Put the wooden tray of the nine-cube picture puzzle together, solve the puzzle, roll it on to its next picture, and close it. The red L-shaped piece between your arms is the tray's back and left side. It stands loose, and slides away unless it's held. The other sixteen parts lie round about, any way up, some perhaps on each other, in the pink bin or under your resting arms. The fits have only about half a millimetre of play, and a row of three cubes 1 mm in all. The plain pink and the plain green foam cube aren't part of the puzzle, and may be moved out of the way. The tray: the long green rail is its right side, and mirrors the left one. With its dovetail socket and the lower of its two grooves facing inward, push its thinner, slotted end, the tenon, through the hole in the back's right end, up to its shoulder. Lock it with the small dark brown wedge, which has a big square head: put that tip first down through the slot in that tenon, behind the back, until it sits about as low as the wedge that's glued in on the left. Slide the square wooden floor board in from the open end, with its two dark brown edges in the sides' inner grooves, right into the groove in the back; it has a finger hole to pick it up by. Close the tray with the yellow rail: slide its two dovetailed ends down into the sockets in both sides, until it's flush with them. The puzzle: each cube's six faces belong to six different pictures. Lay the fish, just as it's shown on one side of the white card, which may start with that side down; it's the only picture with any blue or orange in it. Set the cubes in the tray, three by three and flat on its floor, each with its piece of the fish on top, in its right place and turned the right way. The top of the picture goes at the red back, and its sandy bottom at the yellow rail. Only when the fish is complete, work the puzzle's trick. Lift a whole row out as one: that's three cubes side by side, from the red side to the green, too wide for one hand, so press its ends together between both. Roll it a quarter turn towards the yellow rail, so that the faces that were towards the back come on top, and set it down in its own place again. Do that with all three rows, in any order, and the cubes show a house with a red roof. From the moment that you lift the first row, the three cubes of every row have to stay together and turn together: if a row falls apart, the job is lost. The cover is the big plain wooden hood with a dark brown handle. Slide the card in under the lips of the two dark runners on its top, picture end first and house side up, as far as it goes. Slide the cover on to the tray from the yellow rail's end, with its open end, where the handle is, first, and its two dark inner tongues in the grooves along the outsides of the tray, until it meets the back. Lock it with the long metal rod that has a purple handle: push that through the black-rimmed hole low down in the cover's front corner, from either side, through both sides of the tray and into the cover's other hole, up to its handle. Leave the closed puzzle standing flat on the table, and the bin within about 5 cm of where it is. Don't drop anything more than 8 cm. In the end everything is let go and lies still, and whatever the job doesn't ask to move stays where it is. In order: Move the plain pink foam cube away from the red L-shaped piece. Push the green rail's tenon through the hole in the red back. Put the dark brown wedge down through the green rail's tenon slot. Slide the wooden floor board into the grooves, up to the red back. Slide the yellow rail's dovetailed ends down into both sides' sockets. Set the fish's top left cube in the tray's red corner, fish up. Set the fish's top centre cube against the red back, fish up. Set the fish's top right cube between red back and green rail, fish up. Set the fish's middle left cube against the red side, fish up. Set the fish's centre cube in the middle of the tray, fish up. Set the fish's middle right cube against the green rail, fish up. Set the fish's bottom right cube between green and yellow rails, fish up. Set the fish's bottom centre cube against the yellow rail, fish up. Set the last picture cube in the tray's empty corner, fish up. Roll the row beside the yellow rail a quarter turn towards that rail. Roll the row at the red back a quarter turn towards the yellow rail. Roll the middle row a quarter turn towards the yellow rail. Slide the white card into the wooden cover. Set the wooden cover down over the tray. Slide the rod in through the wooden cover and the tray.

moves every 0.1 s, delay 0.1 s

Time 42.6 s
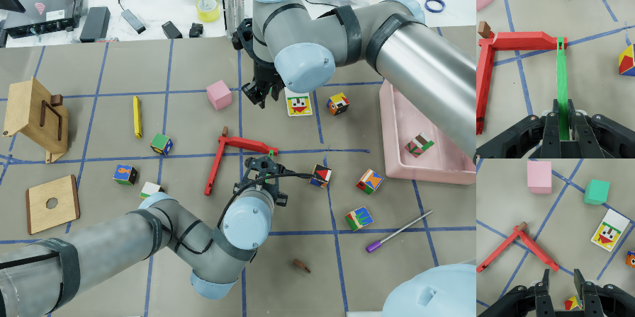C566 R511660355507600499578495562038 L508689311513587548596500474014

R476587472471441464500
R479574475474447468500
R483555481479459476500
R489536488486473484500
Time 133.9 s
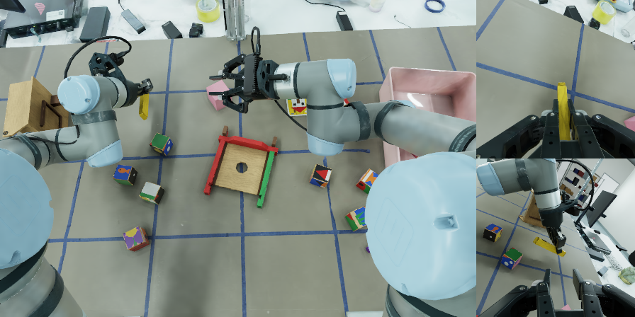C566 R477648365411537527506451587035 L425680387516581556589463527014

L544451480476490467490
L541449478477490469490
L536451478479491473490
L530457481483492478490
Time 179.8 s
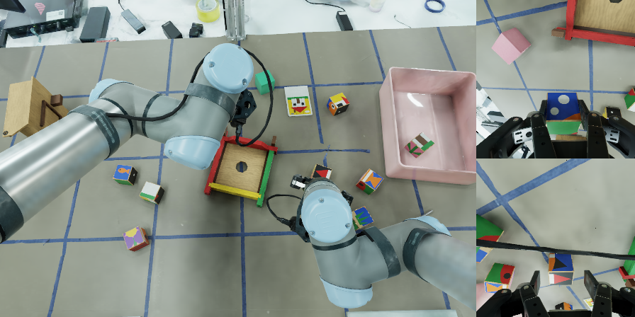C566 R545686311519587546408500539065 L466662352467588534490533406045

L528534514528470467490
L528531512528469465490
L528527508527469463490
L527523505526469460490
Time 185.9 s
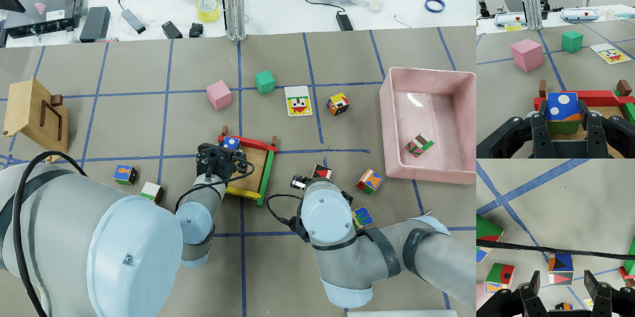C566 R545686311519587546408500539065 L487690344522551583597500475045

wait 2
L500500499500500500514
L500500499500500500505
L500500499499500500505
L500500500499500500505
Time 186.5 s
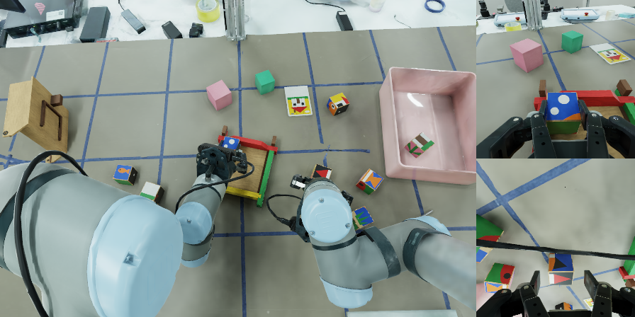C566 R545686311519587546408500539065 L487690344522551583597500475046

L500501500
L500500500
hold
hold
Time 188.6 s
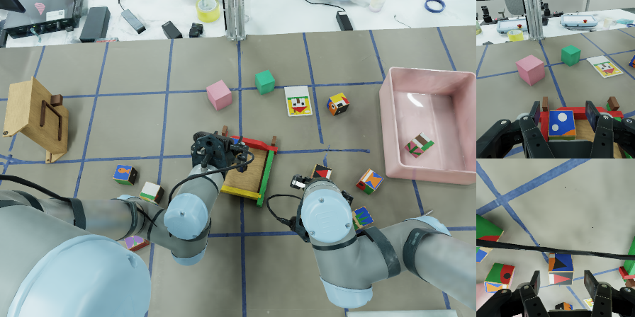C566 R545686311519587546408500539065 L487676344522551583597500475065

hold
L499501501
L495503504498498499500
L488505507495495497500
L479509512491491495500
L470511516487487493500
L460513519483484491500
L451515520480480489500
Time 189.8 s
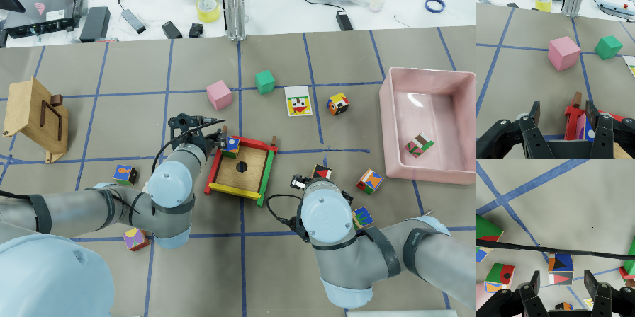C566 R545686311519587546408500539065 L465684351507573568598481510065

L420514500472462483500
L418511492472460483500
L418509484471458483500
L419505476472457484500
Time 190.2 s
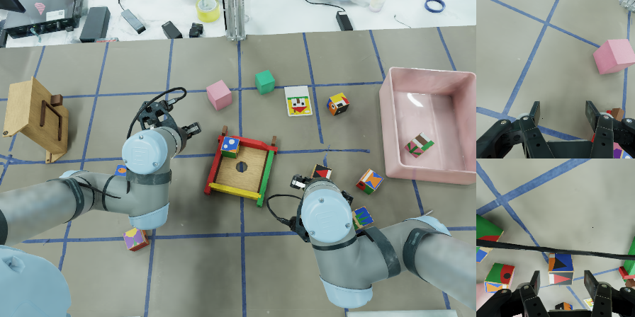C566 R545686311519587546408500539065 L446687350499587550585475545065

L422501469472456485500
L427498463473456486500
L432494459475457487500
L439492456476458489500
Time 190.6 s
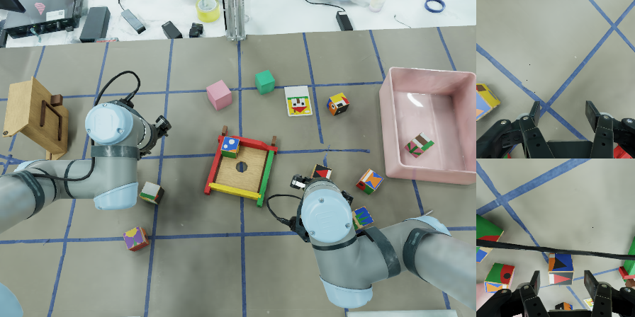C566 R545686311519587546408500539065 L430688343496595530563479574065

L446489455478461490500
L454488456480464491500
L461487459482468493500
L469488463485472494500
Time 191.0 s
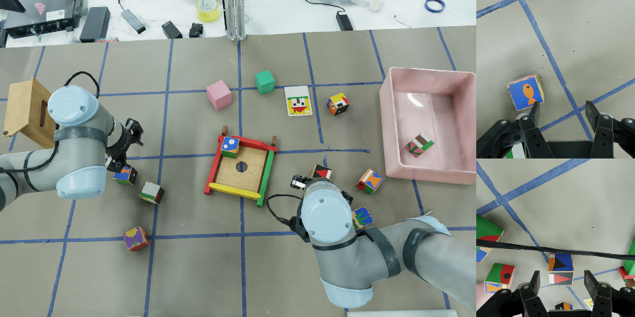C566 R545686311519587546408500539065 L417685333497599511535491593065

L476489470488478496500
L483491478491484497500
L489494487495490498500
L494496493497494499500
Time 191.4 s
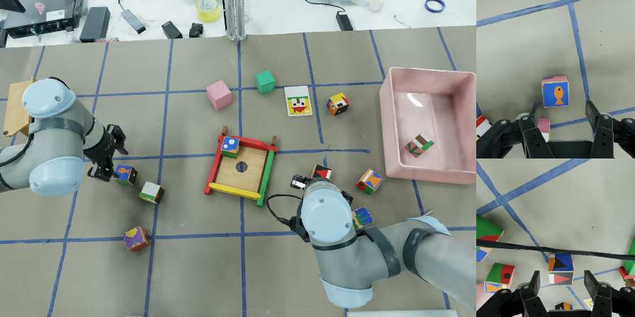C566 R545686311519587546408500539065 L411683325500600500517500599065

L497497497499497499500
L498498499
L499499500
L499499501
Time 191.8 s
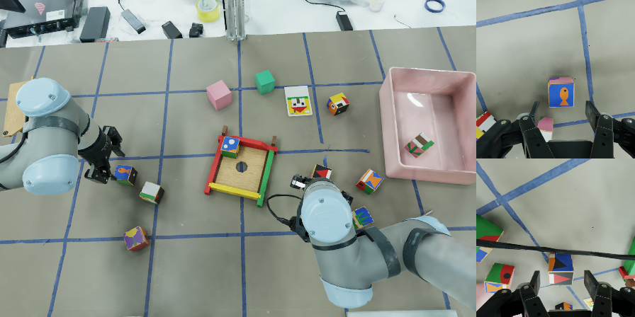C566 R545686312519587546408500539065 L411683325500600500515500599065

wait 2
R502511506
R506531515
R508542519
R507537517
R505527512
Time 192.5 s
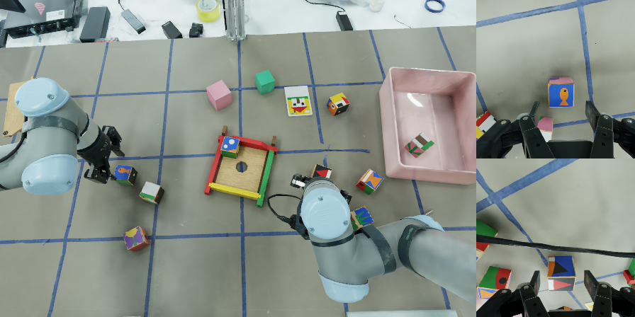C566 R546692315519587546408500539065 L411683325500600500515500599065

R503516507
R502508504
R501503502
hold
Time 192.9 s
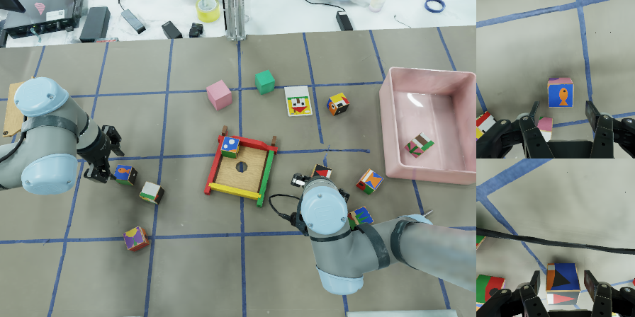C566 R547697317519587546408500539065 L411682325500600500515500599065

R500498499
R499497498
R499497498
R499497498
R499497498
R499497498
R499497498
R500497499
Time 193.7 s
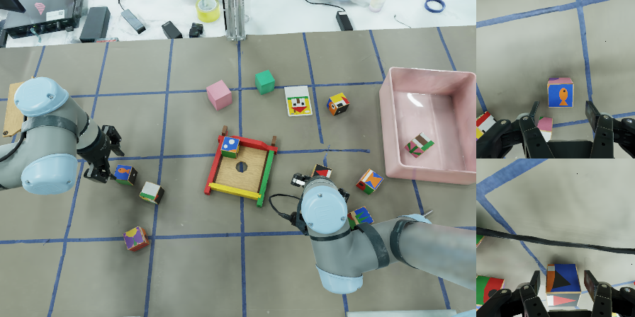C566 R547697317519587546408500539065 L411682325500600500515500599065

R500498499
hold
hold
hold
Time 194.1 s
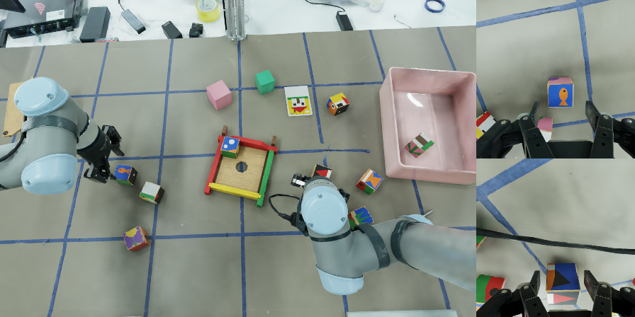C566 R547696316519587546408500539065 L411682325500600500515500599065

hold
R500500501500500500460
R500500501500500500460
R500500501500500500460
R500500501
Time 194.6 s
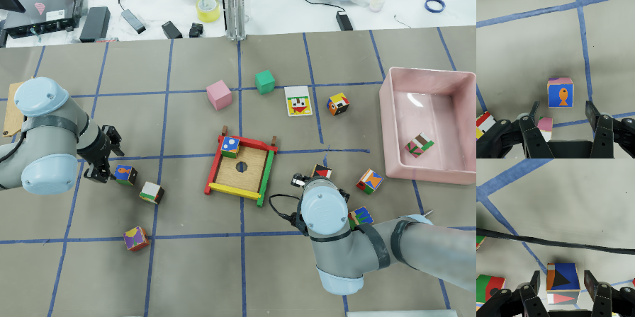C566 R547696316519587546408500539051 L411682325500600500515500599065

R500500501500500500460
R500500501500500500460
R500501500500500500460
R501501500500500500460
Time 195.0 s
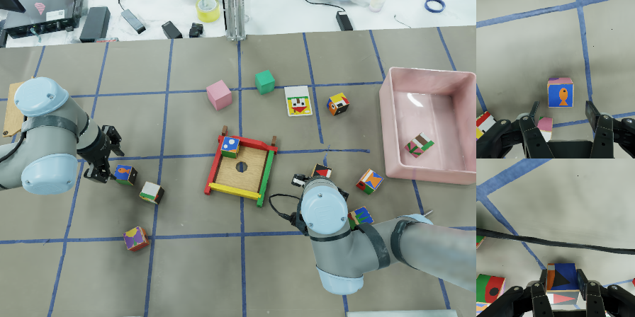C566 R547696317519587546408500539045 L411682325500600500515500599065

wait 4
R500492499
R500484499
R498467500
R496452502
R488441506
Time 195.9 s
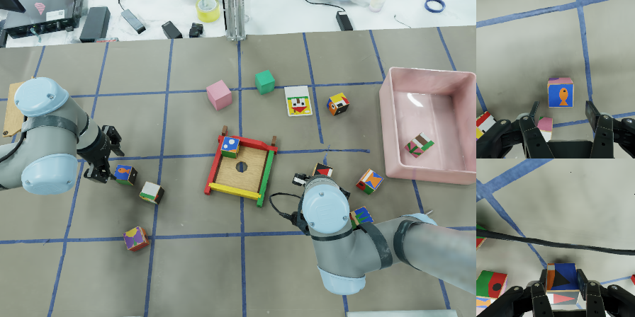C566 R547690317519587546408500539045 L411682325500600500515500599065

R481433509
R474429513
R468427516
R465426517
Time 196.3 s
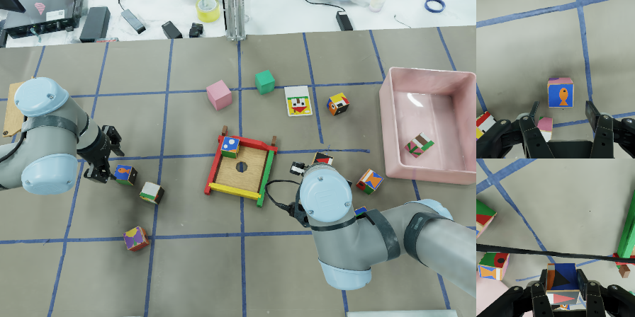C566 R543676319519587546408500539045 L411682325500600500515500599065

R463425518
R462425518
R461424518
R470442514
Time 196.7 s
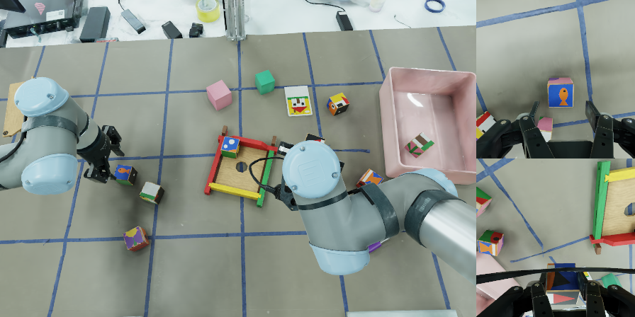C566 R533657324519587546408500539045 L411682325500600500515500599065

R479459509
R488476505
R494487502
R497493501
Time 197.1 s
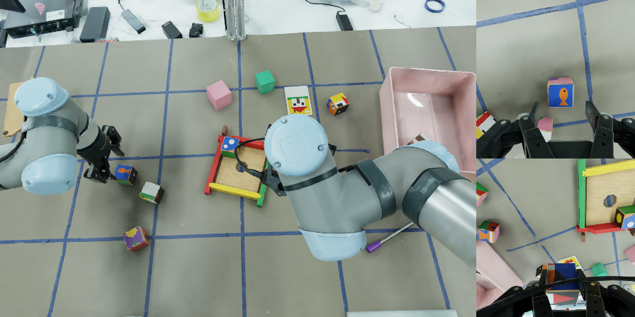C566 R529650326519587546408500539045 L411682325500600500515500599065

R498496500
R499497500
R499497500
R500498500
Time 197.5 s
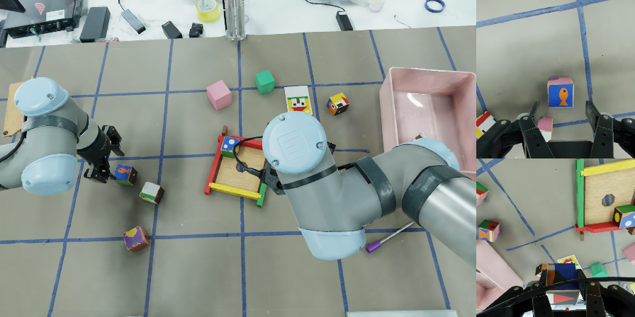C566 R529649326519587546408500539045 L411682325500600500515500599065

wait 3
R498501500500501501490
R495506502500503505490
R489515504499507511490
R482525507497511519490
R476535510495516526490
R470542512493521533490
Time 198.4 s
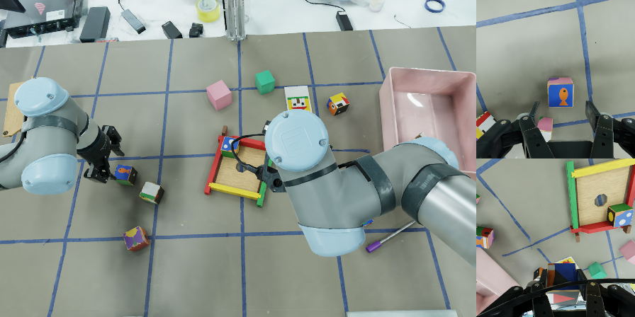C566 R526653327513589544411490545045 L411682325500600500515500599065

R464546514491525539490
R459547515489529544490
R456545516486532548490
R454541517483534551490
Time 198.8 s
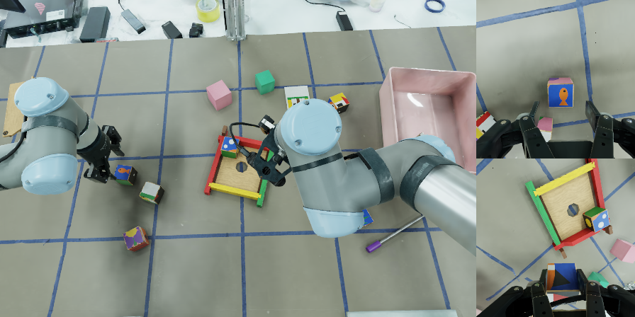C566 R517663331491592537430468564045 L411682325500600500515500599065

R455534517480534553490
R457526516477534554490
R461517516475533554490
R466508515473532553490
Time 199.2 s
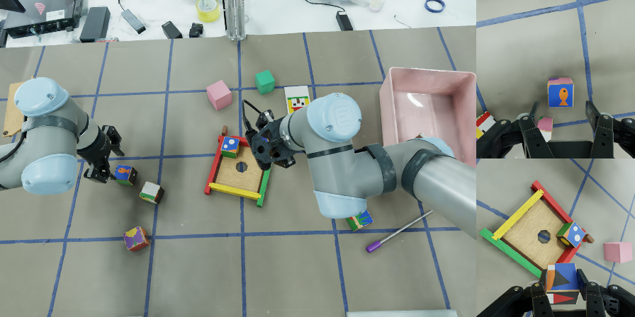C566 R505672336456585528475458587045 L411682325500600500515500599065

R471501513472529550490
R478494512472526547490
R484489510473522544490
R489486508475519539490
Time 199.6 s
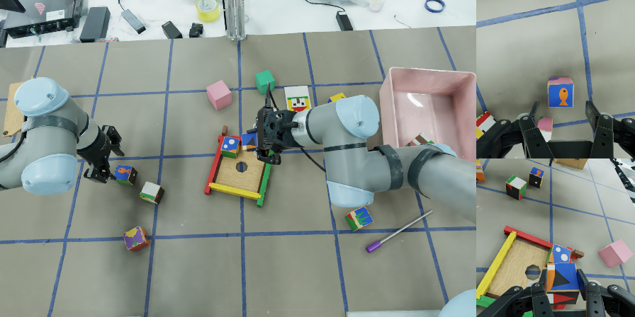C566 R499671339433570525507473596045 L411682325500600500515500599065

R494485506478515534490
R497487504482511527490
R499490502487507520490
R500494501491504512490
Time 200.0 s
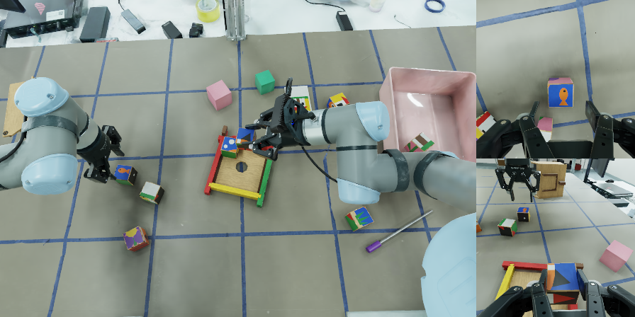C566 R497667340419554523523494597045 L411682325500600500515500599065

R500497500495502507490
R500499500497501504490
hold
hold
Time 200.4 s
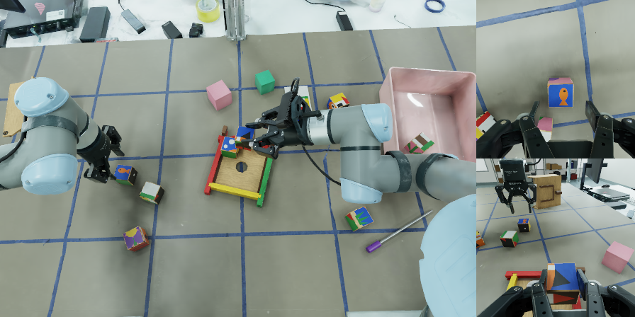C566 R497666340416550522525499597045 L411682325500600500515500599065

hold
hold
hold
hold
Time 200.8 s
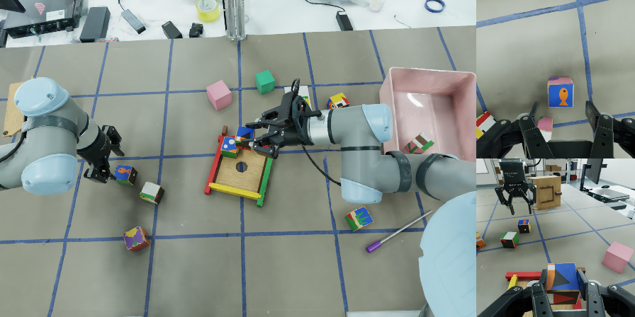C566 R497667340416549522525500597045 L411682325500600500515500599065

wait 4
R501516501
R501547501
R502563500500500499490
R501555500
R501540499
R501523499
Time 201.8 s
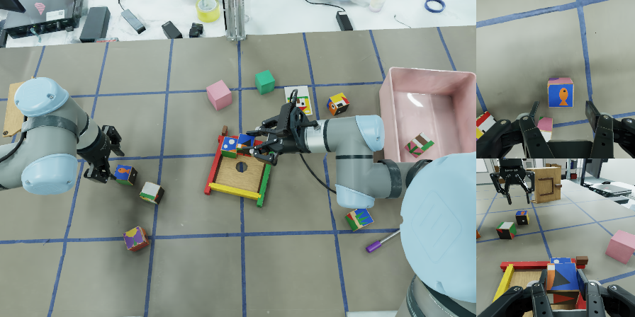C566 R498680340416550522525500597045 L411682325500600500515500599065

R500511499
R500505500
R500502500
hold
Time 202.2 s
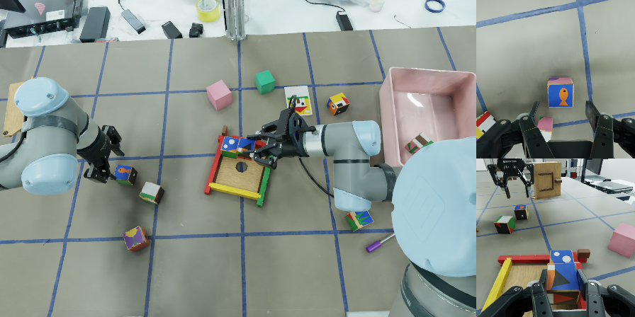C566 R498682340416550522525500597045 L411682325500600500515500599065

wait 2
R499501501
R498502501
R498503502
R498503502
R499503501
R499502501
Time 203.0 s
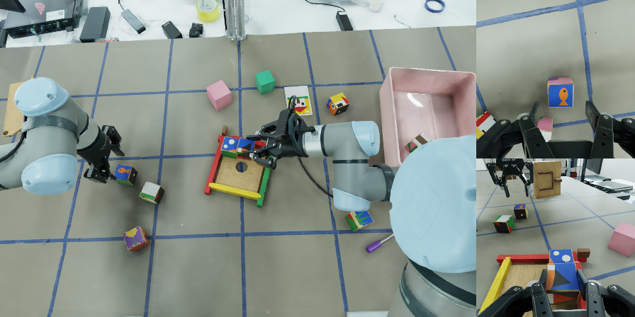C566 R497683341416550522525500597045 L411682325500600500515500599065

R499502500
R499503500
R499503500
R499503500
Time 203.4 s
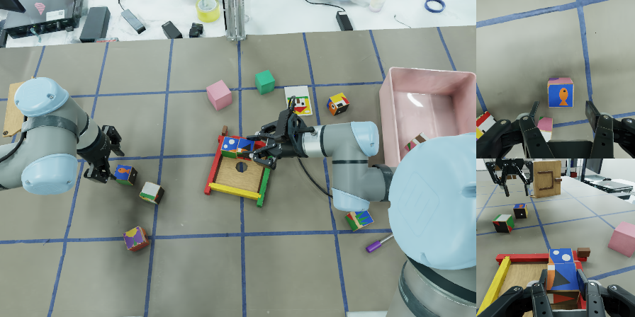C566 R497684341416550522525500597045 L411682325500600500515500599065

R499504500
R500503500
R500503501
R500503501
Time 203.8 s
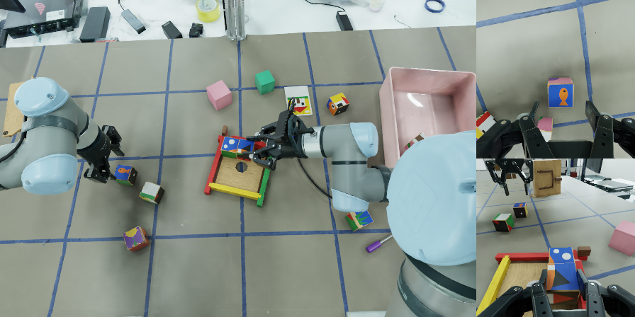C566 R497685341416550522525500597045 L411682325500600500515500599065

R500503501
R500503501
R500503500
R500503500
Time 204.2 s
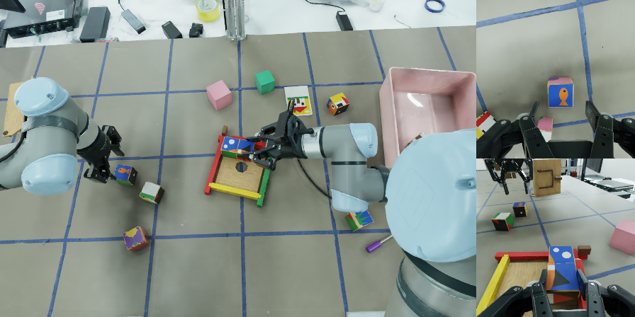C566 R497686341416550522525500597045 L411682325500600500515500599065

R500504500
R500503500
R500502500
hold
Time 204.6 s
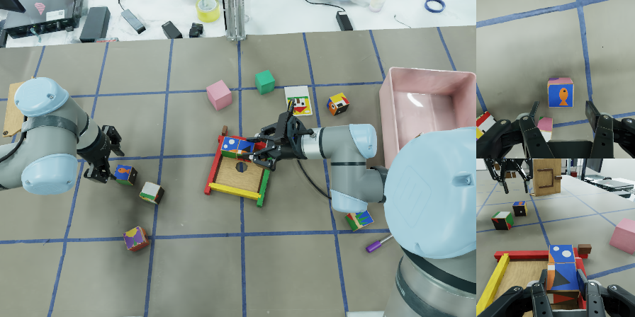C566 R497686341416550522525500597045 L411682325500600500515500599065

hold
hold
hold
R500500500500500500514
R500500500500500500505
